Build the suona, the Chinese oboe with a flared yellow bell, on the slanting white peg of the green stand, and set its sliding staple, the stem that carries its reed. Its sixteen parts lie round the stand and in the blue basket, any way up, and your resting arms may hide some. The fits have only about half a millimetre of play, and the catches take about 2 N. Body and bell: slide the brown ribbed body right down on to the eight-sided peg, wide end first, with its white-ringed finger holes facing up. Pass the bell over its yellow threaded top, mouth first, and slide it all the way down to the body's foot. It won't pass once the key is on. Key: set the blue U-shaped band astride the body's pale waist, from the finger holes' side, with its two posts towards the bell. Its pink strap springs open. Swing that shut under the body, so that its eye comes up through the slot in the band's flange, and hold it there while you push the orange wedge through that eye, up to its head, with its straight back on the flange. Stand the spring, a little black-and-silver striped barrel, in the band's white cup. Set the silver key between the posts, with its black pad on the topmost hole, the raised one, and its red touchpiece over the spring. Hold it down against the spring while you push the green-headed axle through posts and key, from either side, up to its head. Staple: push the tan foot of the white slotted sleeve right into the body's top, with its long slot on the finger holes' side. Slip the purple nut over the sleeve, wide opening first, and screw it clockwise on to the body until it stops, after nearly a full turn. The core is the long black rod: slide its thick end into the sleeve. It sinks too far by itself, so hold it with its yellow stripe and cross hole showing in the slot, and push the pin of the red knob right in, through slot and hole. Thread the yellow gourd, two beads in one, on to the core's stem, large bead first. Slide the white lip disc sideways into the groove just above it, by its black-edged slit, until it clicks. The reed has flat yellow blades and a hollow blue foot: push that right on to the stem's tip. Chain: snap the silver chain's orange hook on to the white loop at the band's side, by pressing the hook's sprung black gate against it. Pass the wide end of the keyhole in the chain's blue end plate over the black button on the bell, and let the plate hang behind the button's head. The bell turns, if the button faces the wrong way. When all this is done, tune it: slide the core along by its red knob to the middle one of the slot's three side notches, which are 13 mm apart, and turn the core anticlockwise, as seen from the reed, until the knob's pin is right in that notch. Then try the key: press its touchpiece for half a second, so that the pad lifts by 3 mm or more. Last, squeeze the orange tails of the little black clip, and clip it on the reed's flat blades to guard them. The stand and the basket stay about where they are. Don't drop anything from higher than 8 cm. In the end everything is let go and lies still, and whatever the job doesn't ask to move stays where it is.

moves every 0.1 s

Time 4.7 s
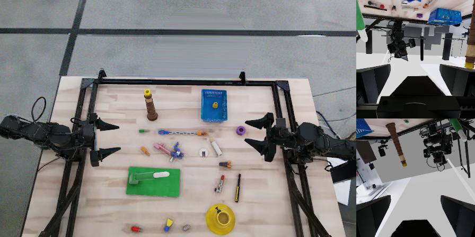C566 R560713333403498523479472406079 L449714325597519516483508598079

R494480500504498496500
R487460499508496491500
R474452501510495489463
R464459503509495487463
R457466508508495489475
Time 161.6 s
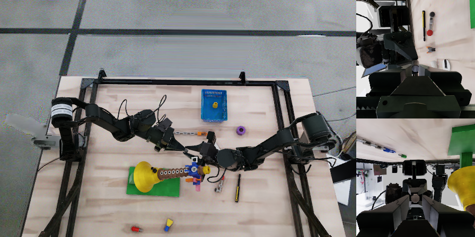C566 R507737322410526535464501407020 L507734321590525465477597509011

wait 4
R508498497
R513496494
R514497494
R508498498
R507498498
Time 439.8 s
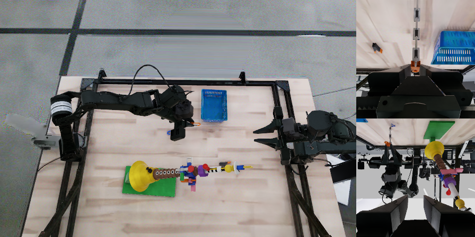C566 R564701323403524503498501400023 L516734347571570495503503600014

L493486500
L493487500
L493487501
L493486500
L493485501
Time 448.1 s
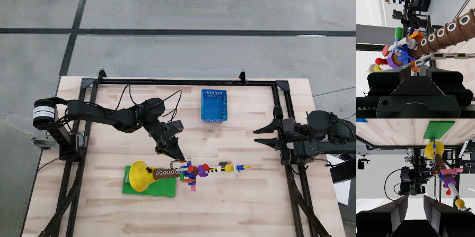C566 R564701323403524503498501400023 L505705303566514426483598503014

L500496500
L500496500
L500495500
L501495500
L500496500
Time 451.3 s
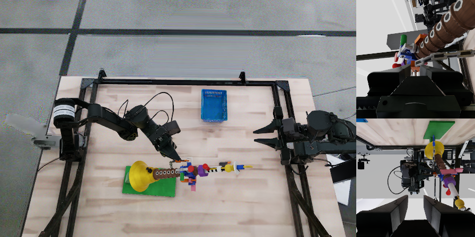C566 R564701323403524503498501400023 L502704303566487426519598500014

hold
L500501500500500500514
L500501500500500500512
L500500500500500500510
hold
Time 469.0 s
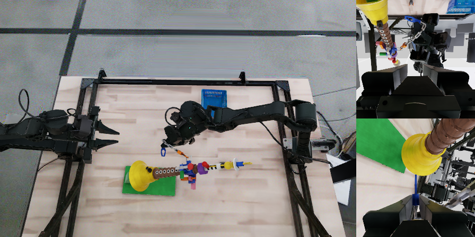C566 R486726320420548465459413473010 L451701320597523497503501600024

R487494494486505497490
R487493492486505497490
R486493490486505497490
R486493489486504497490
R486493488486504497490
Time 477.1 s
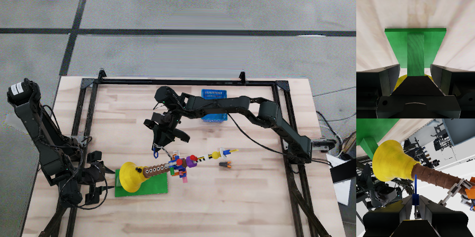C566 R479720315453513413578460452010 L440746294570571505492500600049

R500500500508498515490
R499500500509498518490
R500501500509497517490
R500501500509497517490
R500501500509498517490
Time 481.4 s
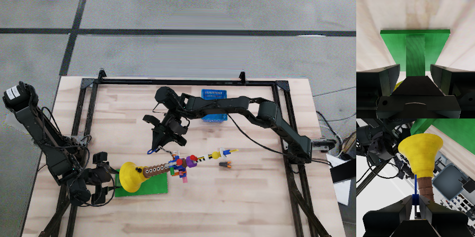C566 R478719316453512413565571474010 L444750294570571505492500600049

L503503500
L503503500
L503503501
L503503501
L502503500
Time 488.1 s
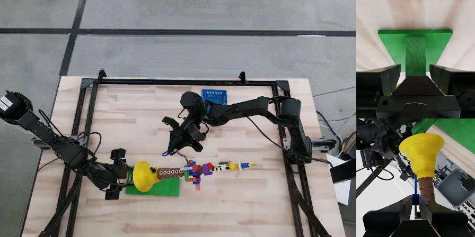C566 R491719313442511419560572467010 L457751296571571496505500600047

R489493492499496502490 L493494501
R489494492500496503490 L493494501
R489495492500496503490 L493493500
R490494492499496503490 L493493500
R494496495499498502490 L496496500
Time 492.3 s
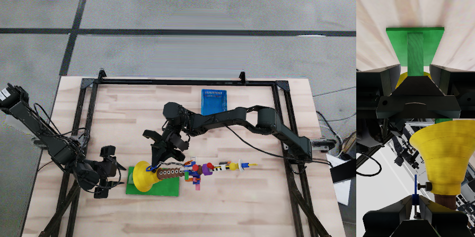C566 R479715299459501409554581477010 L450743297571571496505500600047

R501501500
R502502500
R502503499
R502502499
R502501499
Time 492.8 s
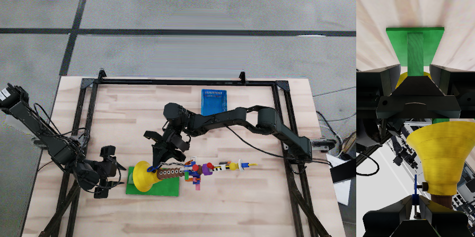C566 R480717299459502409554581477010 L450743297571571496505500600047

R502502499
R502503499
R502502499
hold
hold
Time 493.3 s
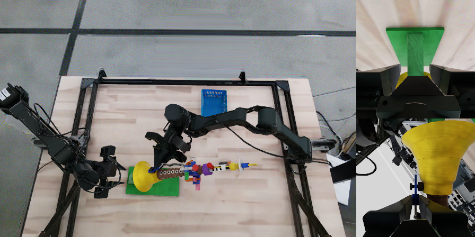C566 R481718299459501409554581477010 L450743297571571496505500600047

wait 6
R501499500
R502500501499500499490
R502499501498500499490
R501499501497501499490
R502499500
R502500500498500500490
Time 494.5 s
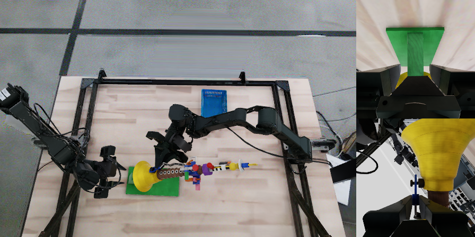C566 R481717299459499409555579474010 L450743297571571496505500600047

R502499501
R503499501499498500490
R503499501
R503498501499498501490
R503499501
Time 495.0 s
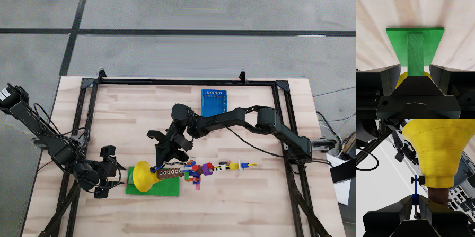C566 R483716300460497408555579474010 L450743297571571496505500600047

hold
hold
hold
hold
R500500499500499500514
R500501499500499500509
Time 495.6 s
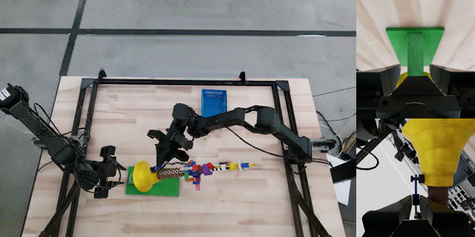C566 R483716300461497408555580474015 L450743297571571496505500600047

R500500500500500500507
hold
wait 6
R501500503
R502500505
R502500507
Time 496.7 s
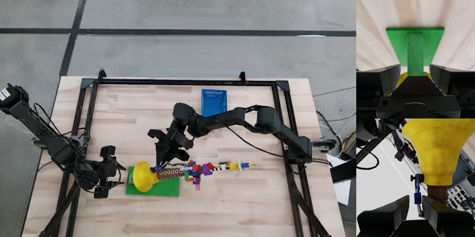C566 R483716301461497408555579474019 L450743297571571496505500600047

R502501507
R503501507
R503500507
R504500509
R504500509
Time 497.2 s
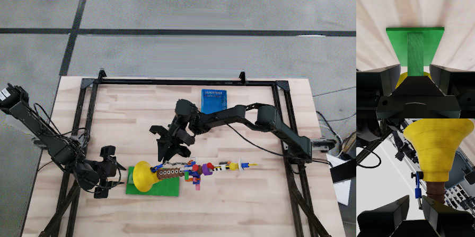C566 R485716304461496408555579474019 L450743297571571496505500600047

R504500509
R502500506
R502501504
R501501504
R502501505
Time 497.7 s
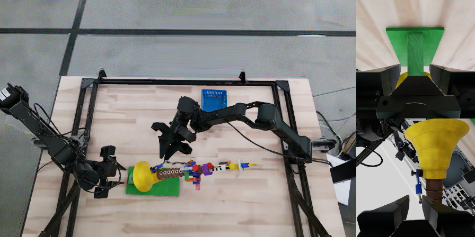C566 R486716307461496408555580474019 L450743297571571496505500600047

R502500506
R502500505
R502500505
R501501503
hold
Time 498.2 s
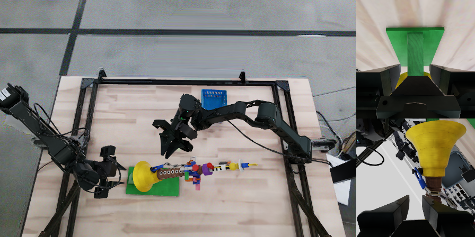C566 R487716309461496408555580474019 L450743297571571496505500600047

hold
hold
hold
hold
hold
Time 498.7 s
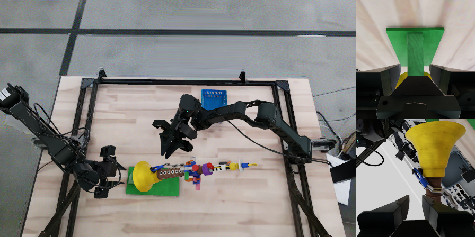C566 R487716309461496408555580474019 L450743297571571496505500600047

hold
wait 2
R503496503497503493500 L501495499
R506491506494505487500 L502489499
R508490507491506483500 L502486499
R508491507491506483500 L501486499
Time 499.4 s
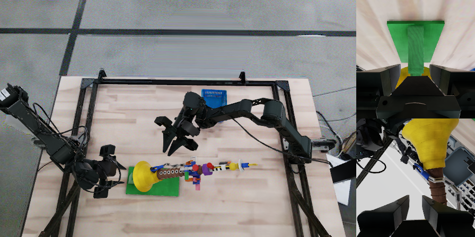C566 R489713312455496411566566464019 L451739296571570496505500600047

R509491507490506483500 L501485499
R509491507491506484500 L502485499
R510492506490506484500 L502485499500501500481
R510492506490506485500 L502486499500501500481
R511494506489506484500 L504487497499501500487
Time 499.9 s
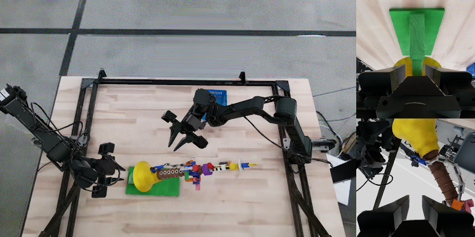C566 R494710315445496416575541449019 L451733296571571496506501600030

R511493507489506485500 L507487496
R511494507488506485500 L508488496499501499500
R511495506488506485500 L508489496
R512496506488506485527 L508489497499502500500
R512496506488506486527 L508488496
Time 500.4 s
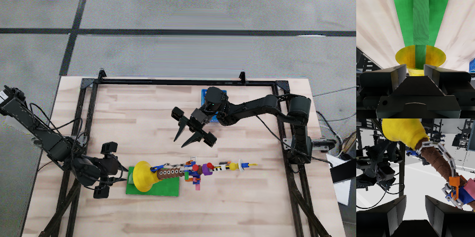C566 R500707318435496424575506435036 L456726294571570493507503600028

R513497505487506486517 L508488496499501499500
R513497505487506486500 L508489496
R513498505487505487500 L509489496499502499500
R513499505487505487500 L510490496
R513500505487505488500 L510491497500502499500
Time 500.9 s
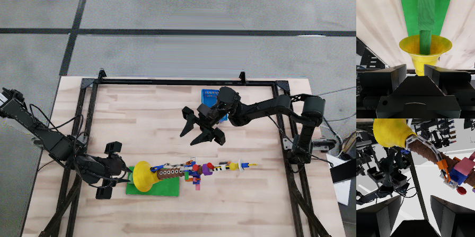C566 R507706321427496432566474430045 L460721292572569490510504599028

R513500505487506488500 L510490497
R514500505487506489500 L510490496499501499500
R514500505487506489500 L511490496499501499500
R514502504487505489500 L511490497499502499500
R513502504486505489500 L511490497499502498500
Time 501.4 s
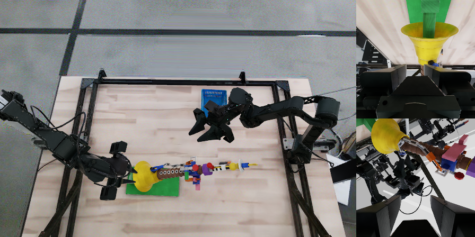C566 R514706323419497441552447433045 L465716290573567488512505599028

R514503504485505489500 L510491497
R514503503485506489500 L511491497499502498500
R514503503485506490500 L512491498
R514504503485506490500 L512491499500501499500
R514504502484505490500 L511491498500502498500
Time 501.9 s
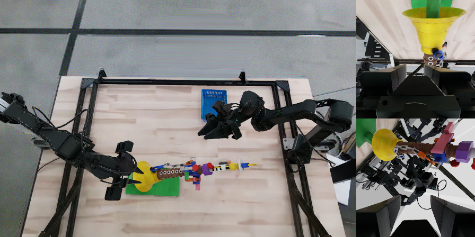C566 R521707324414497449535425444045 L471712289574565485514506599028

R513504501483505490500 L511492498
R513504501483506491500 L511492498500502498500
R513505501483506491500 L512490498
R512505501483505492500 L512491499499501498500
R512505500483505492500 L512492499499502498500
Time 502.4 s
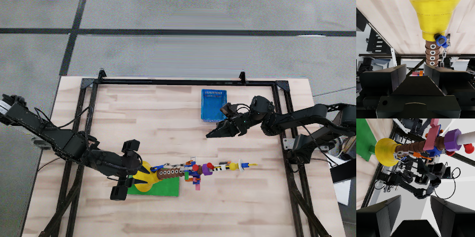C566 R528709324408498460516406469045 L477707288576563483516507598028

R512505500482505492500 L512492500
R511506499482505493500 L512492500500502498500
R510505499482505494500 L512492500
R510505499482505494500 L512492499500502498500
R509504498481505494500 L512492499500502498500
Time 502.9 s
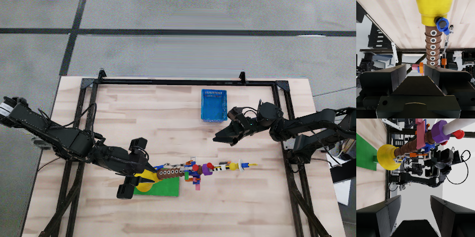C566 R533712324405498469502400498045 L483704288577560481519507598028

R509505498481505494500 L512493500500502497500
R508504497481504495500 L513492501
R506503496481503495500 L513492501500501498500
R505501495481503496500 L513492501501501498500
R504500494481503496500 L512494502501501498500
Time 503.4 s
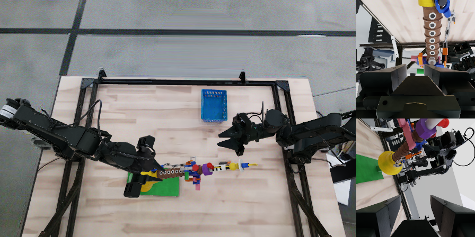C566 R536713321403498476495405531045 L489700288579557479521505598028

R502500493480503497500 L512493502500502497500
R500498491480502497500 L512492501500502497500
R498496489481501498500 L512492501
R497495489482500498500 L512492502500501498500
R496494488485500499500 L512493502501502497500
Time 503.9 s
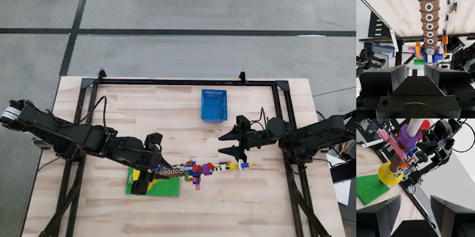C566 R536711316402495480492420560045 L496696289581554477524505597028

R495493488487500500500 L512494503501502497500
R495493488488499500500 L513493504501501497500
R495493489488499500500 L512493503501501498500
R495493488489499500500 L512493503501501498500
R495493487489499500500 L512493503500502497500
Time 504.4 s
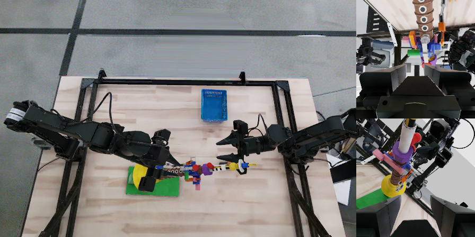C566 R534707311402492481491432573045 L501693291583551477526502597028

R496494487489499500500 L512494503500502497500
R497493487489499500500 L513493504501501497500
R497494488489499500500 L512493504501501497500
R498494488489498500500 L511494504501501497500
R499496492493499500500 L507496503
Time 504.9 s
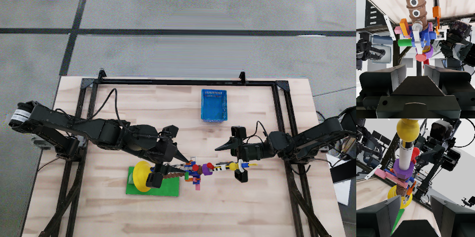C566 R532704304403488481489448585045 L508690293585546475528500596028

R499497493494499499500 L507496503501501499500
R499497491493499499500 L508496503501501499500
R499496491493499500500 L508496503501501498500
R499495493493499500500 L507496503
R499496493494499500500 L507496503500501498500
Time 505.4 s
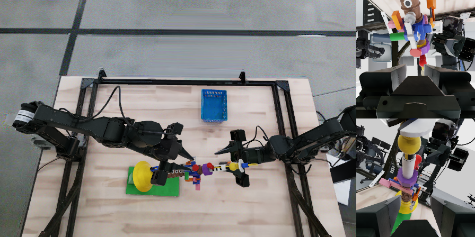C566 R532702300403487480488458590045 L511688294586545474529499596028

R499497493494499500500 L506496502
R500497494494499500500 L505498502501501499500
R500498494495499500500 L505498502
R499498495496500500500 L506499501
R499498496497500500500 L506500501500500499500
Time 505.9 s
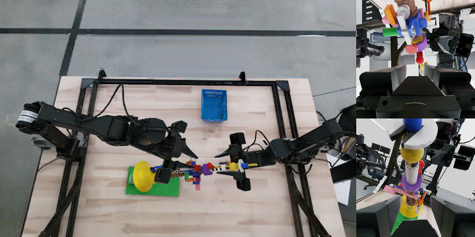C566 R531701297403485481487466593045 L514687295586543474530498595028

R499498496497499500500 L504501500
R499499496497499500500 L504501500
R499499496497499499500 L504500500
R499498497 L503499500
R498498498 L503500501501501499500
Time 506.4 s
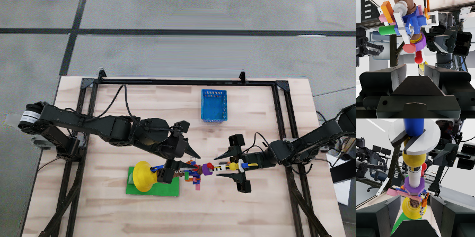C566 R531700296403485480485470594045 L516687295587543474530497595028

R498498498499500500500 L503500500
R497499497498500501500 L504500500
R497499498 L504501500
R497498498 L504501500
R497499498499500499500 L504500500
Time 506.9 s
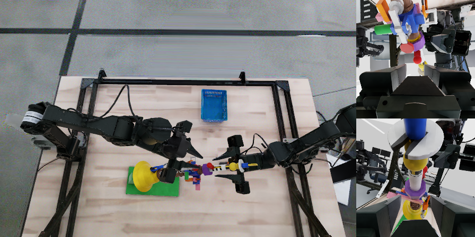C566 R529700295403484481486471595046 L518687295587542474531496595028

R497500498 L504500501
R498499498499500500500 L503500500
hold
hold
hold
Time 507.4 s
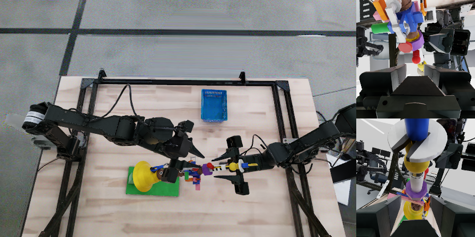C566 R529699294403484481486473595046 L519687296587542474531497595028

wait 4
R496500500 L502501500500500499500
R492499499 L504503499
R494499499 L503502499
R495499498499500500500 L504502500
R494498499 L504502499
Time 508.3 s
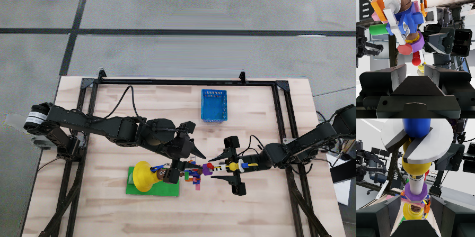C566 R526699294403484481486473595046 L520688295587542473531496595028

R494498499 L504502499
R495498499 L503501499
R495499499 L503501500
R495499498 L504502500
R496499499 L503502500
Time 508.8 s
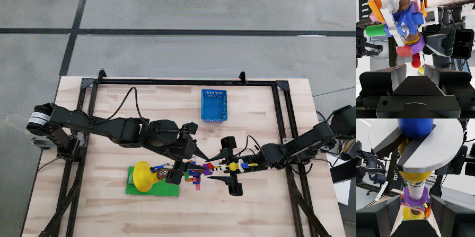C566 R523698293403484482486474595046 L522689295587542473531496595028

R497500499 L502501499
R496500499 L502501499
R496500499499500500500 L502502500
R496498499 L502501499
R497500499 L502501499
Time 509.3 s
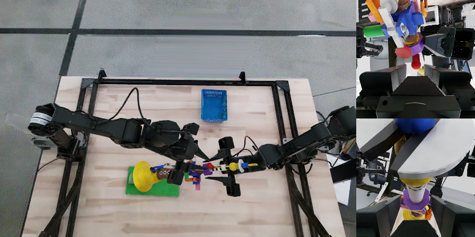C566 R522698293403484482486475596046 L523690294587542473531496595028

R498499500 L503501500
L504501499500500499500
L504502500
L502502500
R500500499500500500495 L502502499
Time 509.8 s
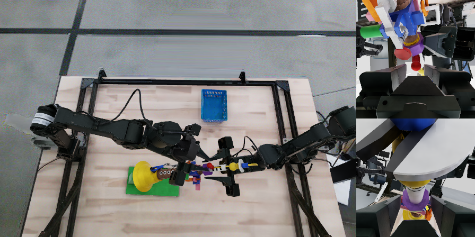C566 R521698293403484482486475596046 L524690294587541473531496595028

R500500499500500500495 L503502499
R500501500500500500490 L504502499
R500500500500500500490 L503501500
R500500500500500500490
R500500500500500500490
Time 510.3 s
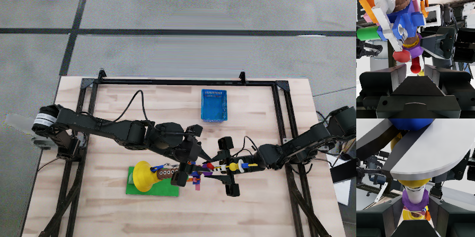C566 R521698293403483482486475596036 L526691294587541473531496595028

R500500500500500500495
R500500500500500500495
R500500500500500500495
R500500500500500500505
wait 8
L500500499500500500495
L500500499500500500495
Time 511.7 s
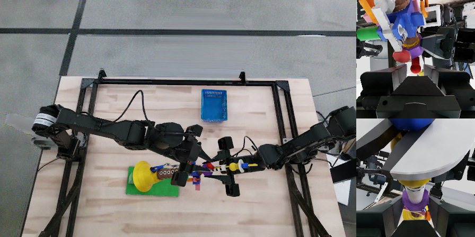C566 R521698293403483482486475596036 L526691294587541473531496595025

L500500500500500500490
L500499501500500500490
L500500500500500500490
L500499500500500499492
L500499500500500500495
